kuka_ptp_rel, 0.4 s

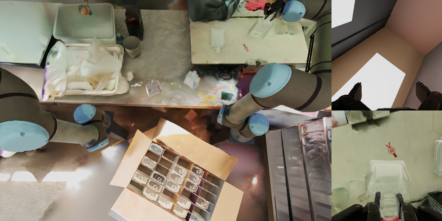R joints 71 -91 93 -112 -88 -6, 583 -517 361, 32 -6 -94, 19 98 0, 28. L joints 209 -83 4 -76 18 -151, -387 373 1103, -71 -69 12, -50 37 -79, 88. Camera -218 11 1063, 30 2 -96, 6 -100 0

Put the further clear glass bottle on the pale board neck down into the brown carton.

R: GRIP(0.0)
L: PTP_REL {A1 1.37, A2 1.18, A3 -12.80, A4 -5.44, A5 12.66, A6 -1.24}
